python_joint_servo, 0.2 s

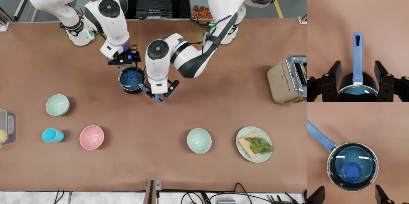R joints 28 4 18 -122 -1 126 43, 377 -123 218, 0 0 -100, 9 -100 0, 89. L joints -30 35 -20 -84 13 117 -102, 512 34 184, 0 0 -100, 76 -65 0, 60. Camera 827 26 940, -32 -1 -95, 0 100 -1
right.servo_j([0.489, 0.068, 0.320, -2.131, -0.022, 2.197, 0.744])
right.gripper.move(0.089)
left.servo_j([-0.519, 0.618, -0.341, -1.458, 0.223, 2.038, -1.773])
left.gripper.move(0.060)

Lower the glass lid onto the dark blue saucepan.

right.servo_j([0.487, 0.074, 0.324, -2.122, -0.021, 2.192, 0.744])
left.servo_j([-0.519, 0.620, -0.341, -1.457, 0.223, 2.038, -1.773])
